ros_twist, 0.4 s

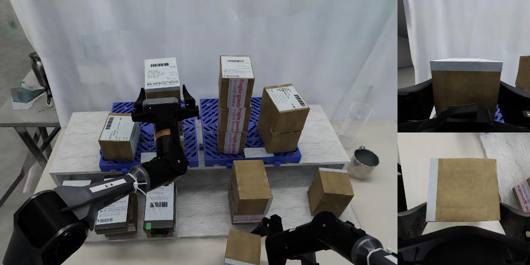R 154 -145 108, 13 55 -82, 97 -24 -1, 99. L 470 78 375, 98 11 19, 12 -99 -1, 98. Camera -131 0 828, 71 -1 -71, -2 -100 0

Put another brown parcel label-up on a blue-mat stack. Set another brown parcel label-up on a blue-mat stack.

right_twist: {linear: {x: -0.010, y: -0.071, z: 0.084}, angular: {x: -0.09, y: -0.14, z: 0.12}}
right_gripper: {position: 0.100}
left_twist: {linear: {x: -0.088, y: -0.006, z: -0.029}, angular: {x: 0.02, y: 0.09, z: -0.03}}
left_gripper: {position: 0.100}
